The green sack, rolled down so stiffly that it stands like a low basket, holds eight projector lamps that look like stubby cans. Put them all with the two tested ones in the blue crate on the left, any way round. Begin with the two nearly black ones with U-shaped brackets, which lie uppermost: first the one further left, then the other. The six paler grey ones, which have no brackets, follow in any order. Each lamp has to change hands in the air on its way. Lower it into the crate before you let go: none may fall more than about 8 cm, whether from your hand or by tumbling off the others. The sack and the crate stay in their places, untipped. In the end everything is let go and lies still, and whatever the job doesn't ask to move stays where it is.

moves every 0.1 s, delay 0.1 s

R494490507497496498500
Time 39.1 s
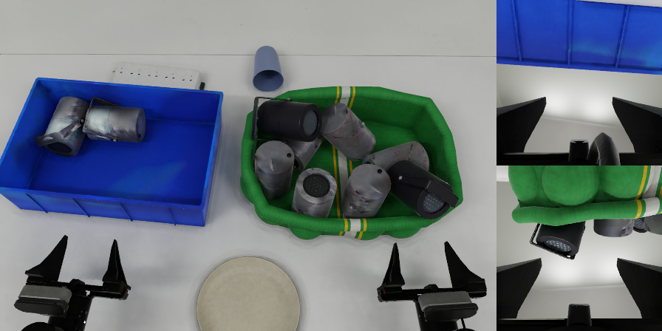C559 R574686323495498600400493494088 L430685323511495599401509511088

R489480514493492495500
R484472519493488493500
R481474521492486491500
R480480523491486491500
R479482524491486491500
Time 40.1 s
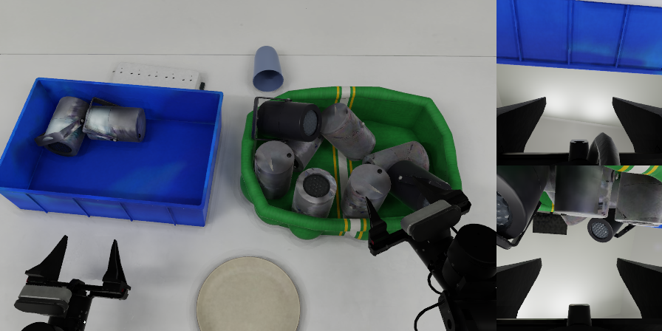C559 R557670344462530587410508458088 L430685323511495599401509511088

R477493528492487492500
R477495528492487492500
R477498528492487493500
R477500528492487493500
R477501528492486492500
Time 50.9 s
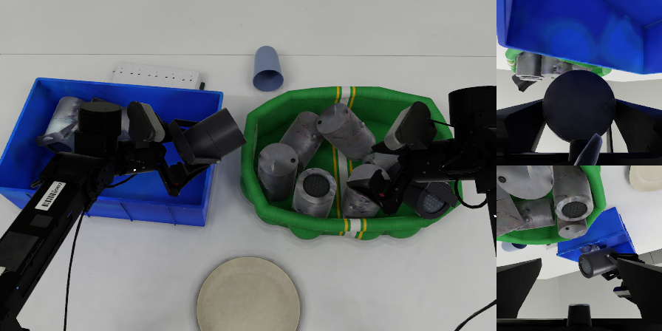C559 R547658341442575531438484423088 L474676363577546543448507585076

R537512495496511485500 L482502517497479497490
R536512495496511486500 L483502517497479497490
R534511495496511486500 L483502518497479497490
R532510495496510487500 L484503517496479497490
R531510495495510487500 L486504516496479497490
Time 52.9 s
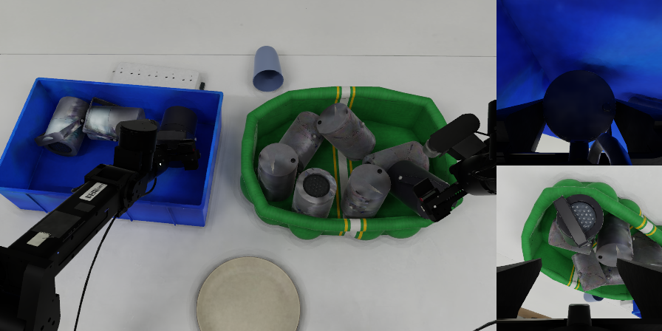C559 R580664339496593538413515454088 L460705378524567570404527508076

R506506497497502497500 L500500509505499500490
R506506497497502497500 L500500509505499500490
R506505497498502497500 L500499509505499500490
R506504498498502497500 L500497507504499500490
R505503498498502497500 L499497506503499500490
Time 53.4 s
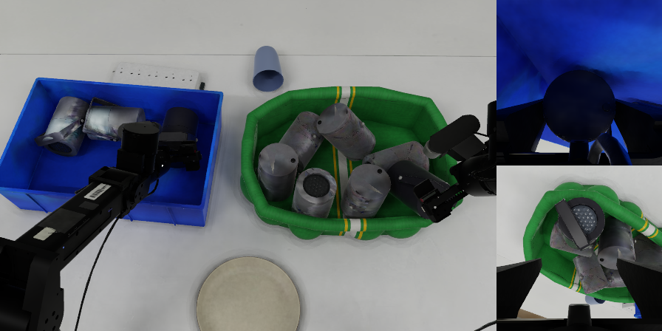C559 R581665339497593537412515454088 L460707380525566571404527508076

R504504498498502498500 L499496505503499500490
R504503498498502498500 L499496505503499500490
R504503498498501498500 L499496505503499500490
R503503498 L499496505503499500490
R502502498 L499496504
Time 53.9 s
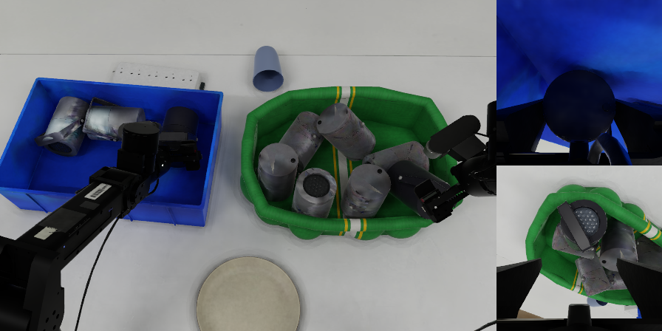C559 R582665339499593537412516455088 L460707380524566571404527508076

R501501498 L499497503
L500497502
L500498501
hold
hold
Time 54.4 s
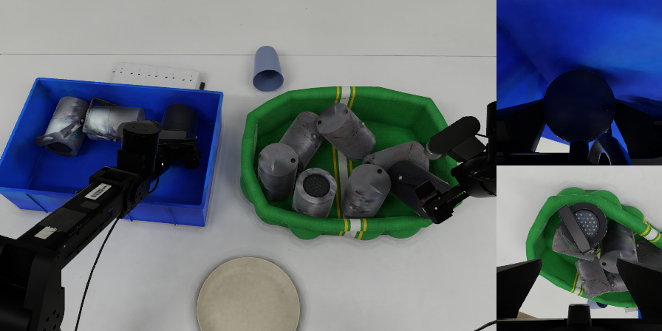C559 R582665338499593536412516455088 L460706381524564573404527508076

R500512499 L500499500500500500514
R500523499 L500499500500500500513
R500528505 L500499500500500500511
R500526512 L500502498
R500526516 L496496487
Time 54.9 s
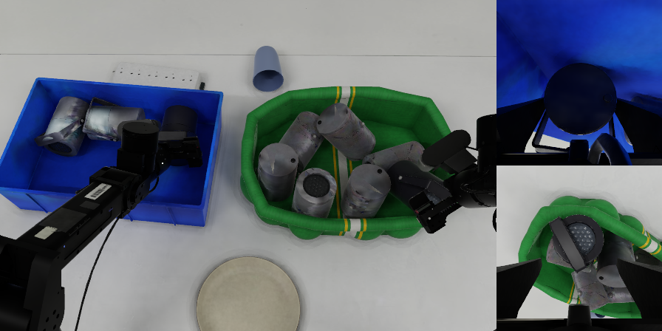C559 R582676338499594534412515455088 L460705382524563574404527508087

R499525517 L492488476
R499523516 L490482470
R499521515 L490482469
R499518513 L495481474494500494500
R499516512 L501479481491499488500
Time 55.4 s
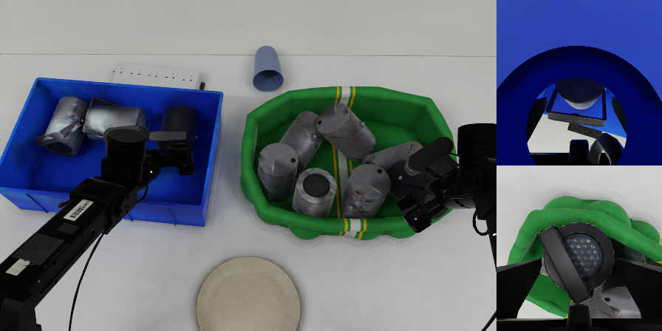C559 R582688344499594534412516455088 L457695371525562574405529507087

R499512510 L507478486489499483500
R499509508 L511477487488499481500
R499504506 L513477486488499481500
R499501504 L514477485488499481500
R499500502501501500460 L515478485488499482500
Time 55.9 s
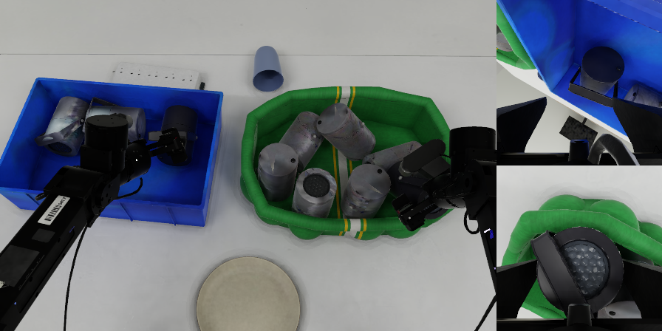C559 R582692346499594535412516455088 L462682366540563567416555499087

R499500502501501500460 L515479485488498482500
R500499502501501500460 L516481484488499483500
R500499502501501500460 L518483484489499484500
R500487505501501501460 L519485483489499484500
R501474507502501502490 L519487483489499485500
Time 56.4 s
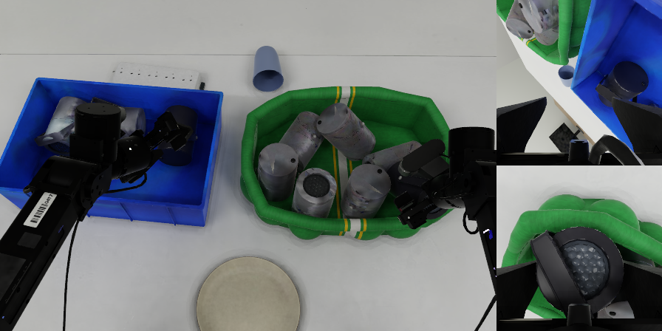C559 R582692346500594534412516456076 L469672361554559559433573487087

R496464509505503508490 L518489484490499485500
R491463507507504514490 L518490484490500486500
R483468506506505519490 L518491484490500486500
R480471505505505521490 L518492485491499487500
R475473504504505523490 L517493485491499488500
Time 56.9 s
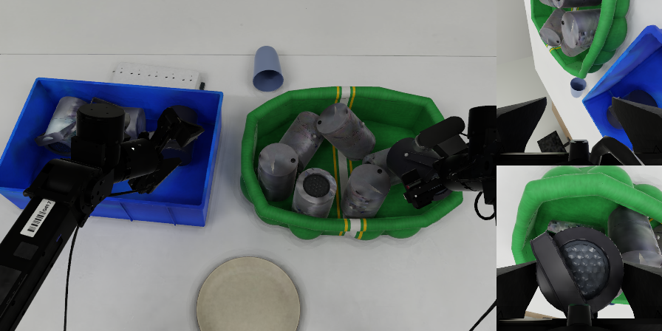C559 R578677350485589542407502463076 L477665354565554554451584476087

R472474503503505524490 L516494486492499488500
R468476502503504524490 L516496487492500489500
R465477501502504523490 L516495487492500489500
R462478500501504523490 L515495488492500490500
R461479499501503523490 L514495488493500490500
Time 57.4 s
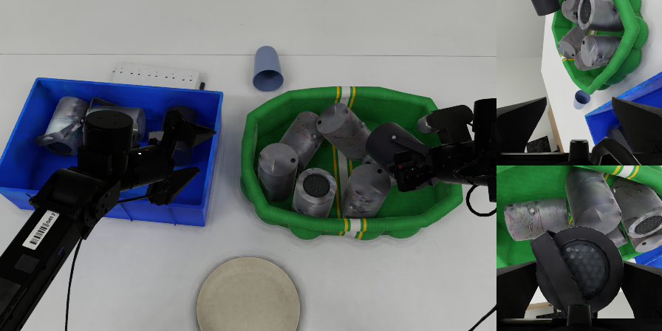C559 R564669351461580545408471472076 L484662349573548550466588465087

R460481498500503522490 L513495488494500492500
R459484497499503522490 L513494488494500493500
R459485497498503522490 L513494490495500495500
R459486496497503521490 L512495491496500496500
R459487496497503520490 L510495492497499497500
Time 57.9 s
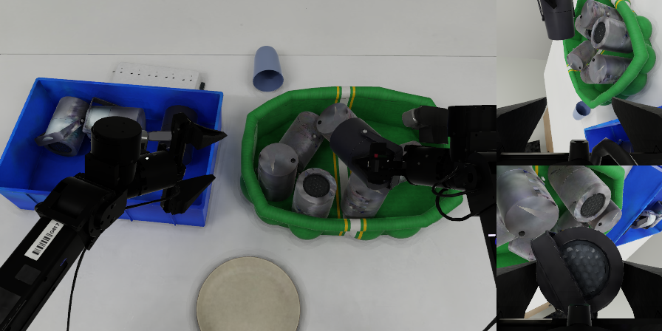C559 R546664349441568544420443481076 L490658344577544546475588459087

R459488495497504520490 L508493493
R460488495496504519490 L507493494
R460487495496504519490 L507494494
R460487495496504519490 L504498496
R460488495495504519490 L501501497
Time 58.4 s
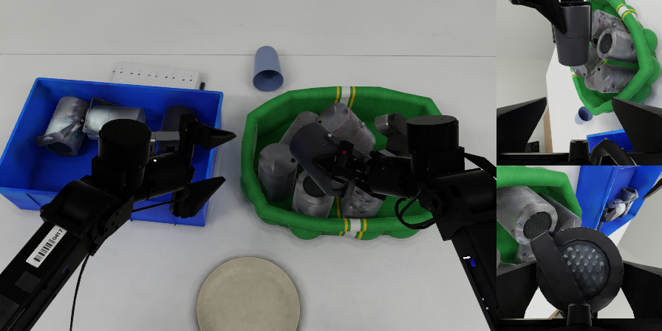C559 R527663345428555543437422494076 L494655342578542547478588458087

R463488496496504515490 L499502499
R469488497497504512490 L500502499
R476488499499503509490 L500502499
R487489501501502506490 L500503499
R489490501502501503490 L500503499
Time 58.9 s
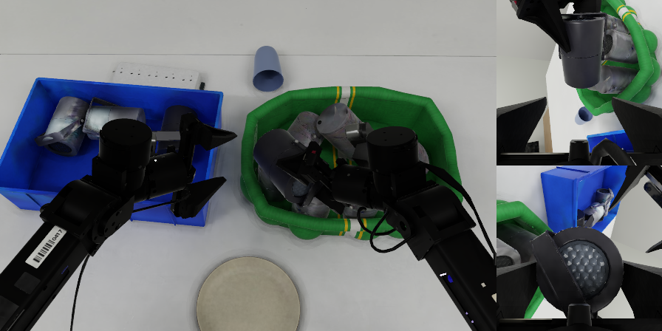C559 R513662342422547541451413505076 L494655342578542547478588458087

R489492501503501502490 L500502499
R487491500503500502490
R490489502504500502490
R491490502503500502490
R492489502504501502490
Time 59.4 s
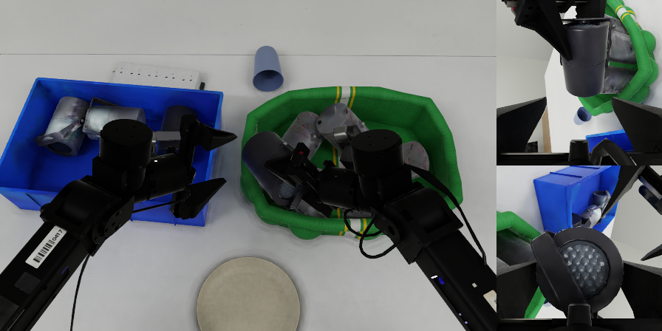C559 R509662342422547541451413507076 L494655342577543547477588457087

R491488502504500502490
R491488502504500502490
R494489502504500502490
R497490502504500502490
R499489503505500502490
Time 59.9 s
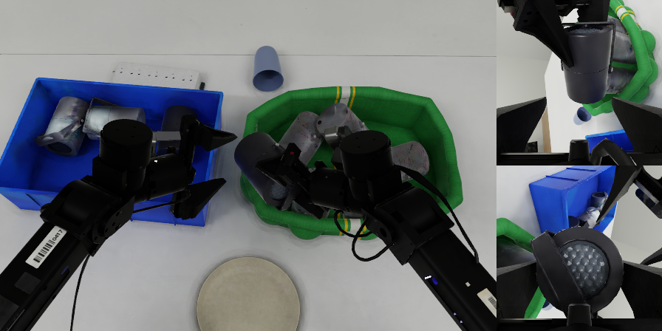C559 R506662341422547541452413508076 L494655342577543547477588457087

R500490503505500501490
R500490502504500501490
R500491502504500501490
R499491502504500501490
R499493501503500501490
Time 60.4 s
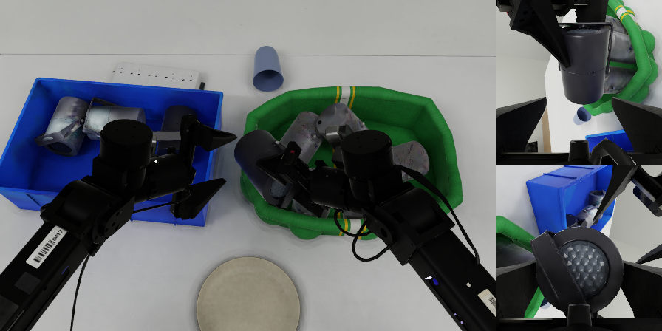C559 R506660342421545543453412506076 L494655342577543547477588457087

R500496501
hold
hold
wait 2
L505503501502494499500
L510506502505487498500
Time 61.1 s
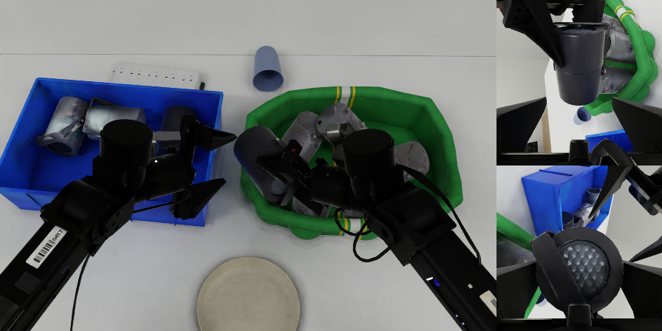C559 R506659342421544543453412505076 L494656341576543548477588458087

L517507511505487497500
L520505520505490497500
L522507524503494498500
L523509523501497498500
L518505519
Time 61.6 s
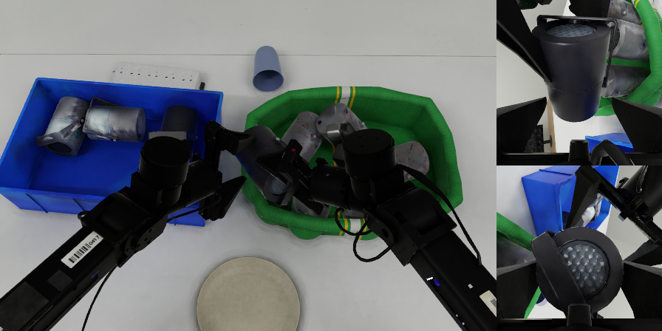C559 R506659342421544543453412505076 L505663349570540559483590460087

L515502515
L508499509
L504498505
L501497503500500499460
L501497503500500499460
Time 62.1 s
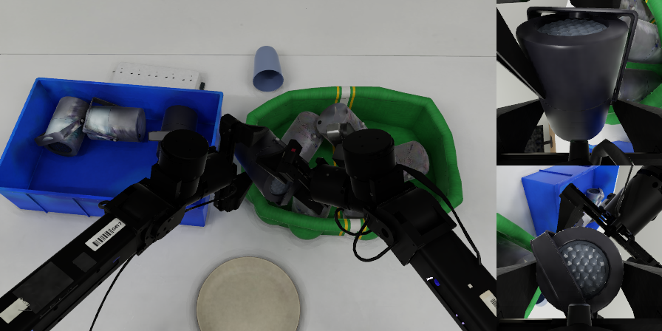C559 R506659342421544543453412505076 L508663352570539560484590460076

L501499502500500499460
L501500502499499499460
R500500499500500500514 L500500502500499499460
R500500499500500500513
R510495492500499500512 L489500505501501501490
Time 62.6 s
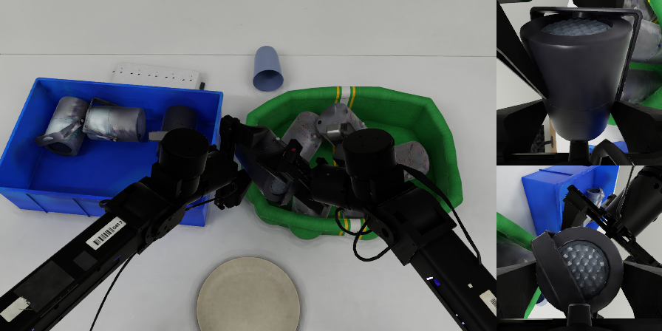C559 R506658342421543544454411504086 L508663352570539560484590460076

R522493486 L478498510502503503490
R529490480 L470501513504506509490
R530492480497500498500 L470500512505510513490
R526500481497501494500 L475498510506514515490
R524506484499502491500 L475501509506515516490
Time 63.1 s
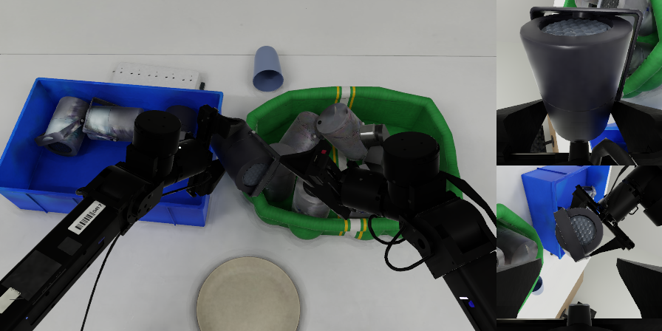C559 R517650335421541545454411501088 L494665359568547556469588464076

R518517491502503485500 L475504508505515517490
R514525497505505481500 L476505508505515517490
R511531500507506479500 L477506507504515517490
R511534501507506478500 L477507506504515517490
R511534502508506478500 L479509504503515518490
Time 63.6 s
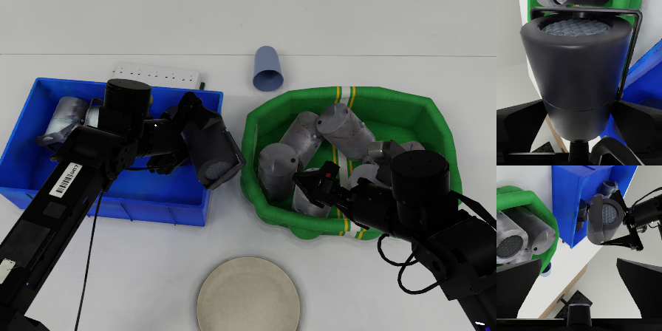C559 R522657333434552554435425493088 L480669365562563546440576476076

R512535503508506478500 L480511503503515518490
R513535503508507478500 L482514502502515518490
R513534503509507478500 L481516502502515518490
R512532503509507478500 L484519501501515518490
R513531504509507478500 L486520499501514518490
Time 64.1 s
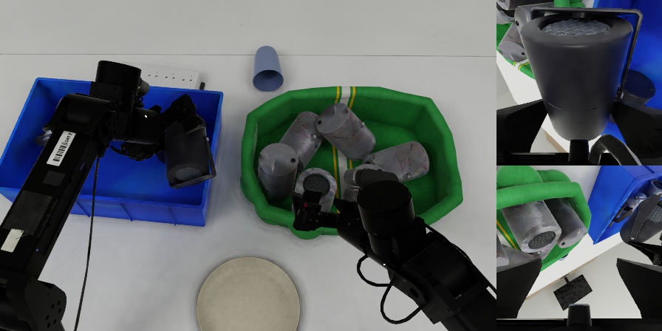C559 R526669335456559568415449489088 L470676368551579535418556492076

R513528503508507478500 L490524498501514517490
R513526502508507478500 L492527497501513516490
R511521502507506480500 L497531496500510510490
R511519501506506481500 L500534495500506505490
R509513500503504487500 L501521498501503502490
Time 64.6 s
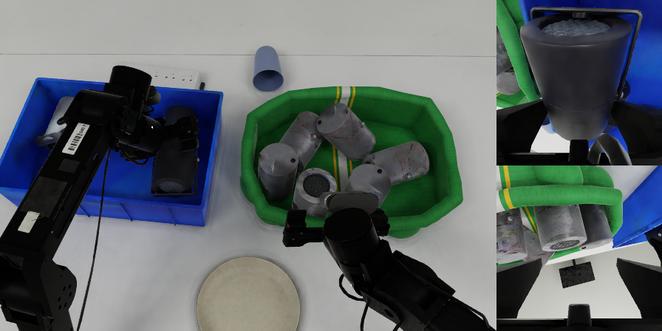C559 R529678336478558579403477490088 L465691366538589526408538504076

R509512499502504489500 L503514500503502500490
R508511499502504490500 L504512500503502499490
R508512499502504490500 L504516498
R507510499500503492500 L504509499
R507509498500503494500 L504506500
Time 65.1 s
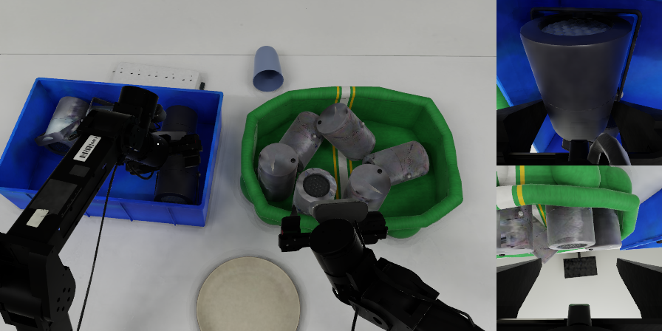C559 R530679337486555582401488492088 L465700366537589527407537506076

R506509498499502494500 L503506499
R507509498499502494500 L503507498
R506509498499502495500 L503504499
R506509497499502495500 L503502500
R506509497499502495500 L503503499
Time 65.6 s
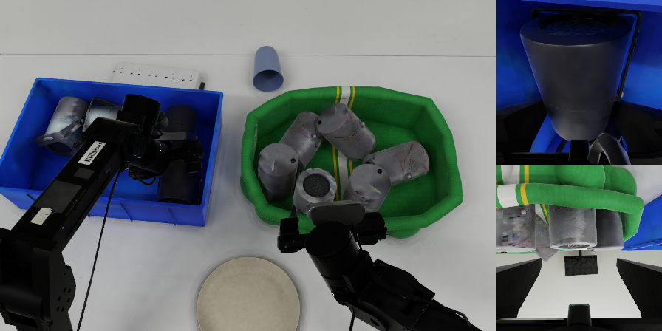C559 R531680337488554583401491492088 L465705366537589527407537506076

R507509498499503495500 L503503499
R507509498499503495500 L503502499
R506508498498502496500 L503498499
R505506498498501497500 L503497499
R503504498 L503497498
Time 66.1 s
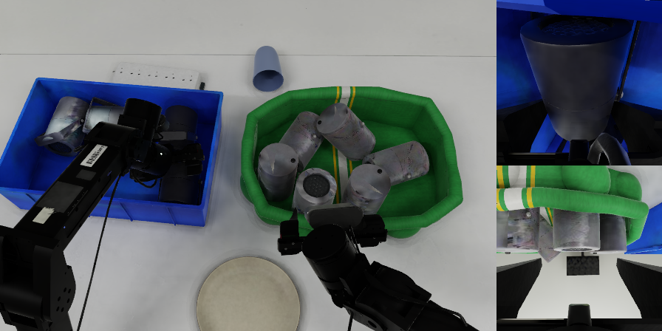C559 R532681336492555583400495493088 L465706366537589528407537506076

R502503499 L503497498
R501502500 L503497498
L502497499
L502498499
L501498500
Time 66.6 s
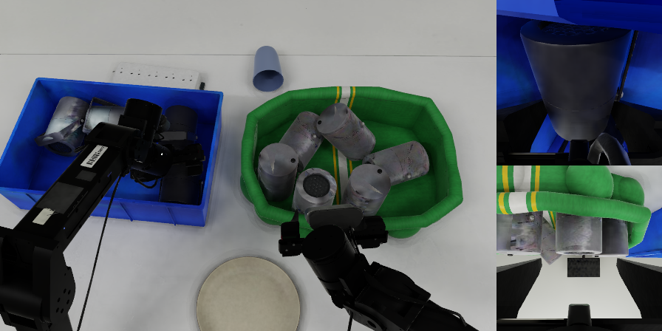C559 R532682336493556583400496494088 L466706366537589528407537507076

L501499500
R500507504 L501499500500500499514
R500514508 L501499500500500499512
R498518518 L500499500500500499511
R496516525 L498502500
R495514527 L492491495
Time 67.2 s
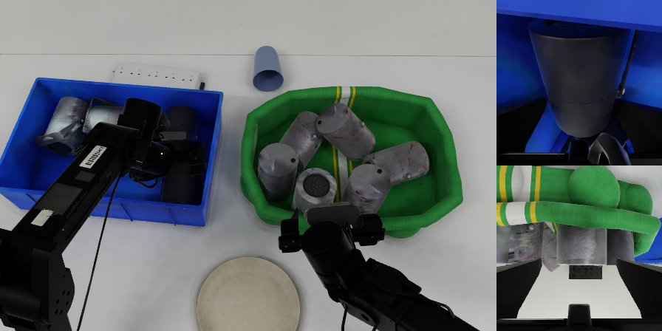C559 R533688342495557582400497496088 L466705366539588528408539508087

R495512525 L487480491
R495510521 L484471487
R495508518 L484468486
R495506515 L489472485495496498500
R496504513 L494474486493492496500
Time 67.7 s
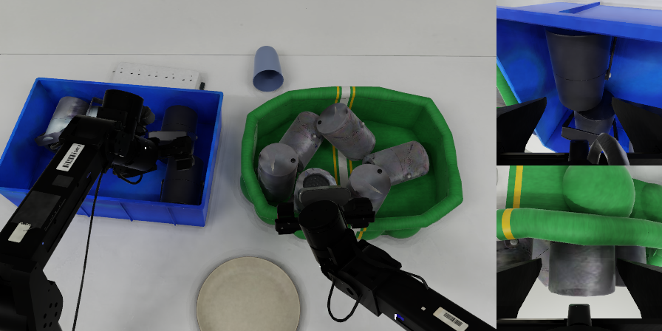C559 R532695351495557582400497495088 L460692362539587529408539506087

R496500508 L501479486490487493500
R497498504 L504482487488484491500
R497498502501499501460 L507482488487483490500
R497498502501499501460 L509482488487484490500
R498499502501500501460 L512481487487484490500
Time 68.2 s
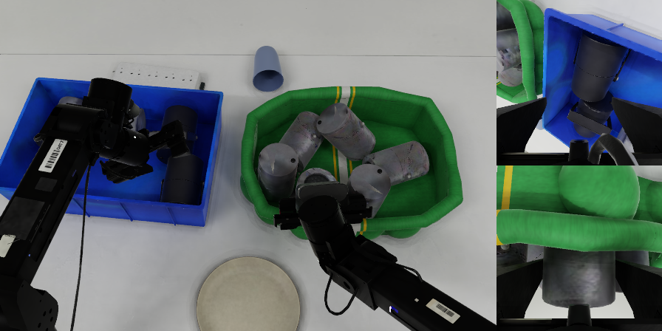C559 R532695353494557582400497494076 L463682357545586526416550480087

R498498502501500501460 L513481487487484490500
R501486502501500501460 L514481487487484490500
R504474502 L514482488486484490500
R507463504 L514484488486485491500
R507459505502500502490 L514485489486486491500
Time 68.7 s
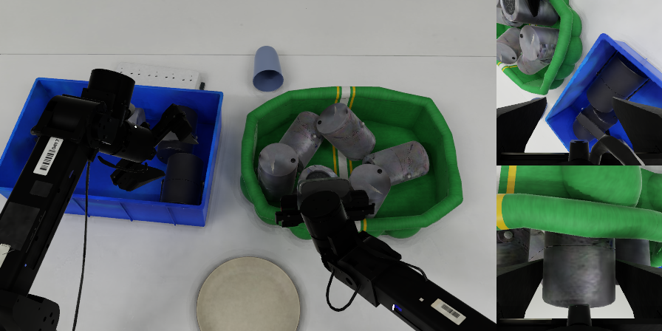C559 R533689353494557582400497495076 L471671352553582523432557453087

R508461504 L515488490487487492500
R508462504 L515490490487487493500
R505463502507495502490 L515492491487487493500
R501464500512491504490 L514492492487488493500
R495467499516488505490 L513492493487488494500
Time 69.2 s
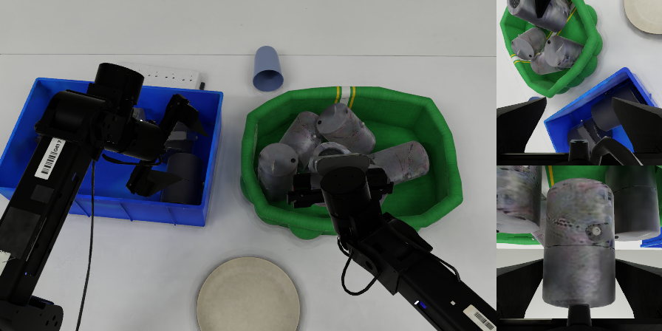C559 R536674354488552584401495490076 L479664349559578520451555433087

R491469499517486506490 L513493493488489495500
R488471498518485506490 L513495493488490495500
R486470497518485507490 L512495494488490495500
R483470496518485507490 L511496494489490496500
R481472495518484507490 L511496494489491496500
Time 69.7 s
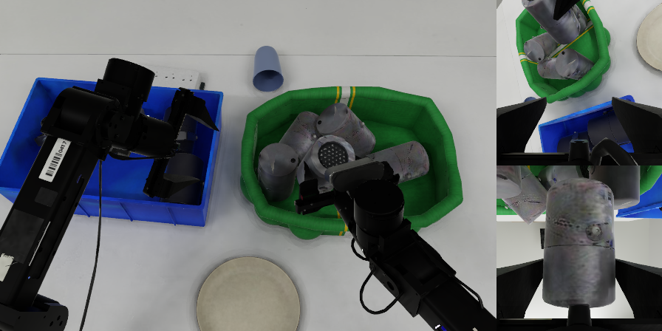C559 R531664353466532589406492467076 L485658346564575518467548419087

R479474494518484508490 L511496494490492497500
R477476494518483508490 L511495494491492497500
R475477493518483508490 L511496494491493498500
R474478492517483508490 L510496495492494498500
R473480492516483508490 L508497495494496499500
